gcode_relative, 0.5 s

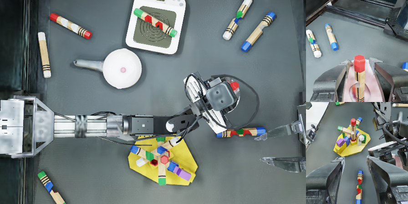R -47 -196 260, -15 84 -53, 98 17 1, 35. L 94 -165 127, 45 -77 -45, -86 -50 0, 30. Camera 7 -5 863, 7 6 -100, 0 -100 -6

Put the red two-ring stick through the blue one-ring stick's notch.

T1 G91 G1 X0.0 Y0.0 Z0.0 A0.0 B0.0 C0.0 S36.3
T2 G91 G1 X0.6 Y0.3 Z-0.3 A0.0 B0.0 C0.0 S0.0
